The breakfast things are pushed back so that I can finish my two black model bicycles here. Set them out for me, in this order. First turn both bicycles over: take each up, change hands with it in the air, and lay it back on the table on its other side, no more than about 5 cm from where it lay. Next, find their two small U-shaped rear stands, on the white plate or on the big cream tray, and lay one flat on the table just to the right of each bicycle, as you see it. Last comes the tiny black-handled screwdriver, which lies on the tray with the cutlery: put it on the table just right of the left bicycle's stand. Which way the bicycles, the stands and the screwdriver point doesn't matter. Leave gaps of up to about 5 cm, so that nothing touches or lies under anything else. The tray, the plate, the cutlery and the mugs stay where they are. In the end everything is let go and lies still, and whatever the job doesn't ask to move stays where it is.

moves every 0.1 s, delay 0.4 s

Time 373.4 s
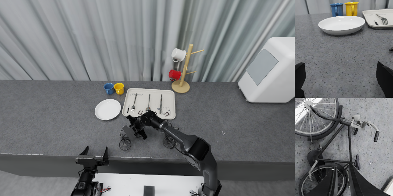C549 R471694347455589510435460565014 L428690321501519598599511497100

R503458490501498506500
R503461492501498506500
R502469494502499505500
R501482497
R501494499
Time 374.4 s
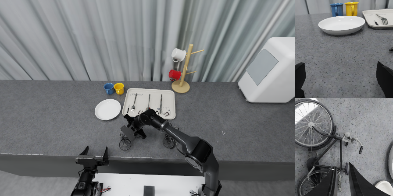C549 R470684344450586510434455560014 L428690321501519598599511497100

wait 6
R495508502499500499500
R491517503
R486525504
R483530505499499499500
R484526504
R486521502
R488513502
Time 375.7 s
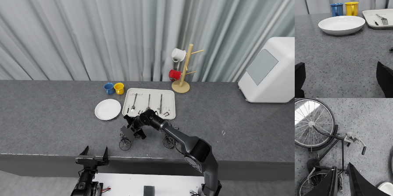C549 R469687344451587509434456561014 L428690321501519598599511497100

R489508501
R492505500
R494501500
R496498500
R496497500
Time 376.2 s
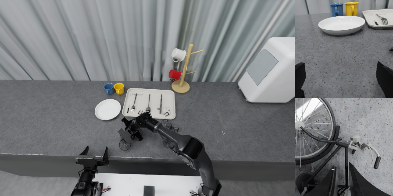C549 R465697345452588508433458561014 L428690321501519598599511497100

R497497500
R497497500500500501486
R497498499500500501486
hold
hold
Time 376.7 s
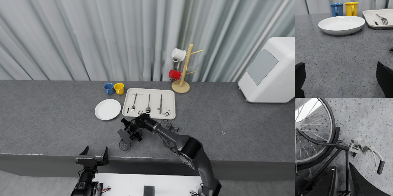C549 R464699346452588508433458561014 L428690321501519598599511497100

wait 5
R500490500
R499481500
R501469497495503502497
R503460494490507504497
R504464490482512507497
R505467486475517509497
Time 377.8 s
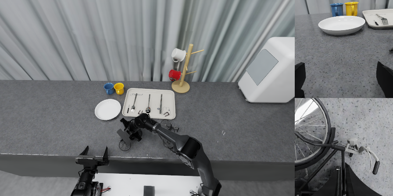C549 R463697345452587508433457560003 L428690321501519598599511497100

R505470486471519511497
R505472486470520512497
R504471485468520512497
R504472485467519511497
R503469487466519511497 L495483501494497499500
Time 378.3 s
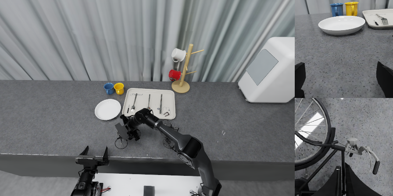C549 R461686342445584498444466576003 L428690321501519598599511497100

R504467487466518511497 L491467501487493497500
R504464488465517512497 L485441507480489494500
R504462489464516512497 L481416513479487492500
R504460490464515512497 L486409522479489488500
R505459491463514512497 L493411528479492484500
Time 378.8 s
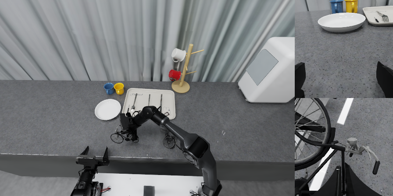C549 R461677337430570485473493596003 L427692321499526597599511498100

R507457493463513513497 L516419526484499479500
R508455494462513514497 L538424522490505475500
R509453497462511515497 L558433507496510472500
R510451499462510515497 L568439495500513472500
R512450502462509516497 L572445479502515470500
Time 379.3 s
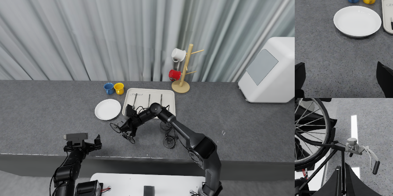C549 R462664336416550479496532595003 L422664328491557582599502510100

R514449503462508517497 L571447468502515469500
R516451503464506517497 L562451461501512466500
R517453504466505517497 L554452457500509463500
R516459503471503515497 L536458473506502462500
R515463502475501514497 L523461489512496462500
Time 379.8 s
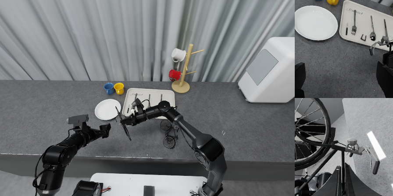C549 R464649339405525482505570571003 L444643328523562575595469497100

R511473499484499511497 L519464500518499464495
R508482496491497508497 L513468500516499476495
R506488494495496506497 L516467498518504478500
R505490493497496505497 L511469495515501485500
R505490493497496505497 L512469490515504485500
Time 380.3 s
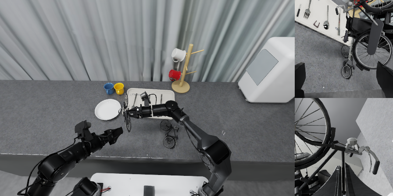C549 R469636343401503490499591541003 L462635318554545571571430490099

R505490493497496505497 L514468486514506485500
R505491493498496504497 L509470488512504488500
R503494494499496503497 L503471491509501491500
R502497496 L498473494507499493500
R501499498 L494476497506497495500
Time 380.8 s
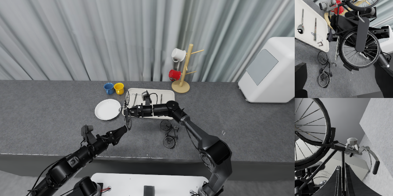C549 R469634343400499491496593537003 L468633318564524573554419478096

L491479499504496496500
L489480501504496496500
L490482501503496496500
L493485501503497497500
L496491500
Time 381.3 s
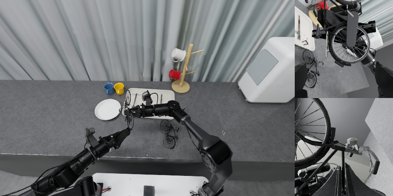C549 R470632341401496487492593535003 L472630316570514570547417470096

L498496501
hold
hold
hold
hold
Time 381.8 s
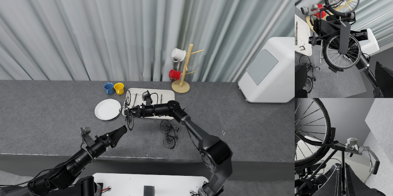C549 R470632341401496487492593536003 L470625316568510572545416469096

hold
hold
hold
hold
L508506502499502502500
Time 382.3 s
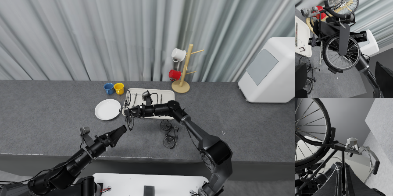C549 R470632341401496487492593536003 L470625316568510573545416469096

L515512504498504504500
L521508515500504501500
L525502523502503497500
L524499524503503495500
L523499520502504495500
L516499510501504496500
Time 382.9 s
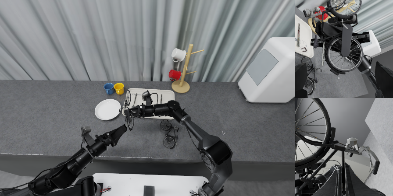C549 R470632341401496487492593536003 L470626317567512573547417471096

L510498503500503496500
L506496498500503496500
L505495497500503495500
L504495497500503495500
L504495497500503495500
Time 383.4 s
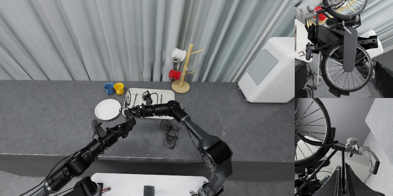C549 R470632342401496487492593536003 L478628326567511573547418469096

L504496497500502496500
L502498498
hold
hold
hold
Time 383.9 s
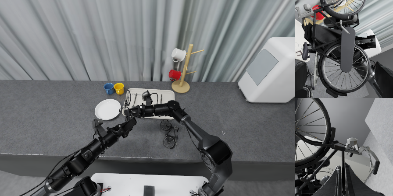C549 R470632342401496487492593536003 L479627326568509572545417468096

hold
hold
R500498500 L505501505500500500491
L509503511500500500491
L508503510500500500491
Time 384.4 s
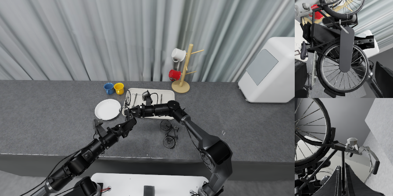C549 R470632342401496487492593536003 L479627326569508572544416468096

L505501506500500500495
L500500503
L499500502
L498499502
L498499502
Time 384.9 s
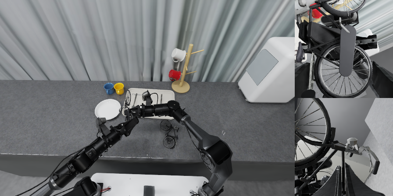C549 R470632342401496487492593536003 L482628328569509571544416468085

L499499501500499500460
L499499501500500500460
R500498500 L499500500499500500460
R500498500 L499500500500500500460
R500498500 L500500500500500500460
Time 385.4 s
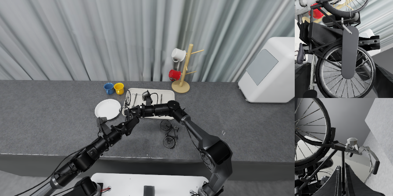C549 R470632342401497487492593536003 L482629328569509572544416468080

R500497500
R500497499
R500498500
R500498500
R500498500
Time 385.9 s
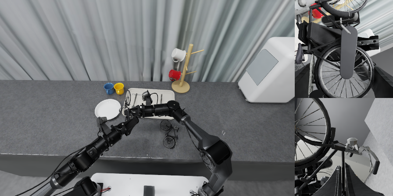C549 R470632342401497488492593536003 L482629328569509572544416468076

R500498500
R500498500
R500498500
R500498500
R500498500
R500498500
R500498500
R500498500
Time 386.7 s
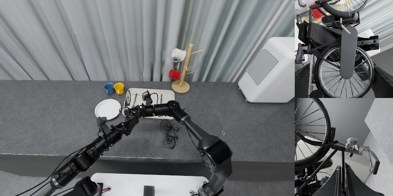C549 R470632342401497488492593536003 L482629328569509572544416468076

R500498499500500501514
R500498500499500501511
R500498500500500501508
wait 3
R510500502500501500500
R521501504500502499500
R535510501502504493500
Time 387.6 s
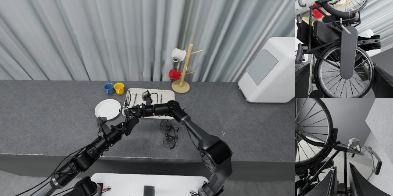C549 R470632342401496488492593535014 L482629328569509572544416469076

R544520497505505486500
R544534491509507476500
R542552486513507465500
R542568489515509457500 L503514505497499506490
R545575496515512454500 L506529509494498511490
R552575507516516454500 L507551514491497520490
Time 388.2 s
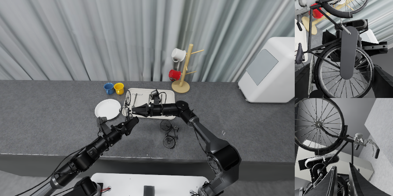C549 R481628341400496493494593536014 L482629328569509572544416468076

R558573515517519455500 L508566516489497527490
R566568522518521456500 L504577515488496532490
R571563527518523457500 L499580512489496535490
R577556531519525458500 L492576508491496536490
R582550535520527459500 L487573507492496537490
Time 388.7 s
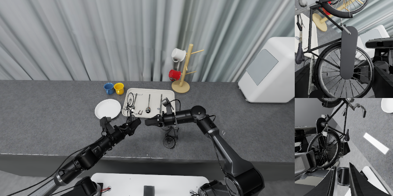C549 R497638331406533503530582548014 L484638331566522572555421474076

R587541538522528461500 L480567505494497538490
R591534540524529462500 L475563503495497539490
R590525540524528463500 L471555502497497538490
R588517539524527465500 L469549502499497536490
R579511538522524468500 L471541503501497528490
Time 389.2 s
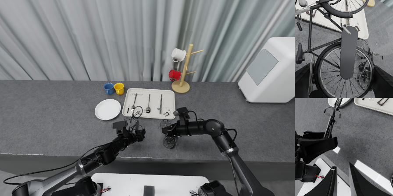C549 R519650328428563529568554550014 L485670335544559568586451486076

R571506537520521471500 L473535503502496522490
R555505537516516476500 L477527503503496514490
R543504536513512480500 L479520503503495510490
R535505536511510482500 L481513503503496507490
R532505536511509482500 L483509503503496506490
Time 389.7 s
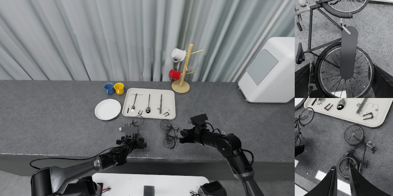C549 R542654328457571556589524538014 L481691335518575564598489485076

R531504536510509482500 L483504503504496505490
R531504536510509483500 L482502503503496505490
R529502532510508484500 L482501502503496506490
R525501526509506485500 L482501502502496506490
R524500520508505486500 L482501502502495506490
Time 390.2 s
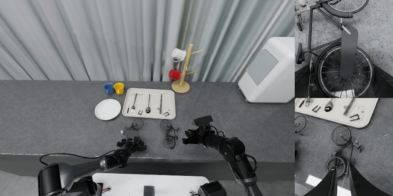C549 R547655329464571561592518534014 L479699335514575564599495485076

R522499515507504487500 L482501502502495506490
R519498510506503489500 L484500502502496505514
R516498506505502491500 L485500502502495504508
R513499504503501492500 L487499501502496503507
R510500502502501494500 L492497502501497502500
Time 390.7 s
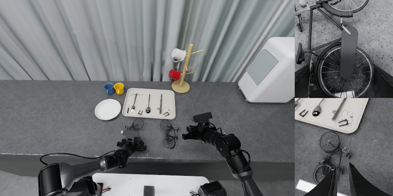C549 R550656335471571565595511530014 L479699335515575565599495484076

R507500501501501496500 L496497501
R504500500 L499497501
R502499500 L501497500
L501498500
L501498500
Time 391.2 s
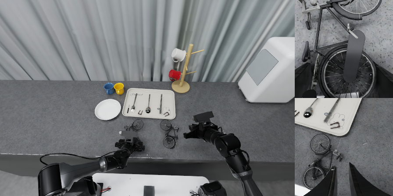C549 R554656337478570568596503528014 L476700335509575566599499488084

L501498501
L502499501
L502499501
L502499500
hold
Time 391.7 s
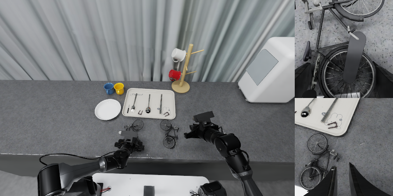C549 R554656337479570568596501528014 L475700335509575566599500488084

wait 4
R496513502495501498500 L500496495
R492526504489503497500 L500491490
R484546507482509492500 L499486487501500500514
R480561509478513486500 L498483486501500501514
R475564508484516480500 L498471490501500501508
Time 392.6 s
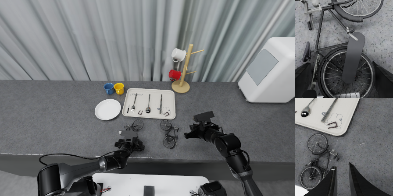C549 R554656337479570568596501528014 L475700335509574566599499487084

R472561508492517475500 L499459494
R475542505503515477500 L499455495
R480529504509512479500 L498458493499502502500
R495512503509508485500 L498475494499502502500
R508501503507505490500 L500489496499503502500
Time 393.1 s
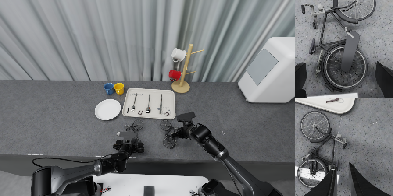C549 R543676340496586550598493519014 L475692331509574567599498489097

R517494503505504493500 L502498499500503502500
R518492503504503493500 L504500500501503501500
R518493502503503493500 L505499501
R519493502503503493500 L505499501
R516494501503503494500 L504499502
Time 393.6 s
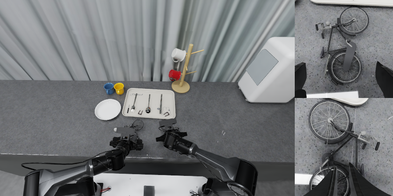C549 R532687340514584553597477510014 L474679329507575566599499490097

R512496500502502496500 L503499502
R508498499 L502499502
R504500499 L502500501
R502501499 L502500501
L502500501
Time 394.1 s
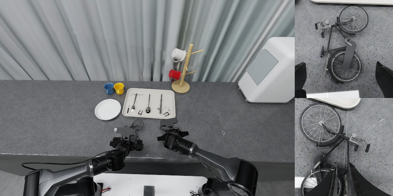C549 R535686341519581555596472507014 L474679329508575566599500489097

hold
hold
hold
hold
R502508505
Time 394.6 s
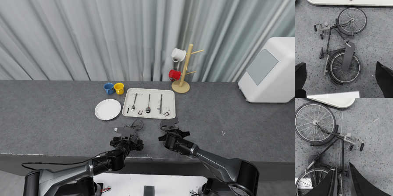C549 R537686341521581555595471506014 L474679329508574567599500488097

R504516509501500500500
R505523514
R504527518502499501500
R502525518
R501521516
R500515512
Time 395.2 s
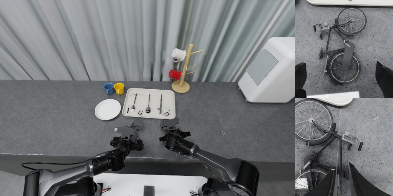C549 R538688342522581555595470506014 L475679329509574567599500488097

R501513510
R500509506500500501495
R500506504499500501495
R499503502
R499503502
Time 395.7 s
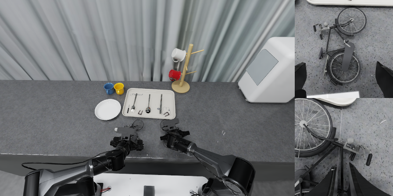C549 R540696347521580557595470507014 L475679329509574567599500488097

R499503501
R499503501
R498502501499501501491
R499501500500501501491
hold
